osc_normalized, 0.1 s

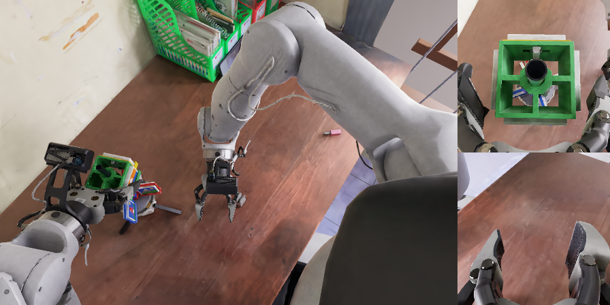R 300 -114 140, -28 91 -31, 95 31 3, 71. L 516 -100 308, 12 -77 -63, -99 -16 0, 110. Camera 229 -14 903, 12 -34 -93, -94 -34 0

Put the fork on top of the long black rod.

[0.000, 0.000, 0.000, 0.000, 0.000, 0.000, -0.20, 0.000, 0.000, 0.000, 0.000, 0.000, 0.000, -0.88]
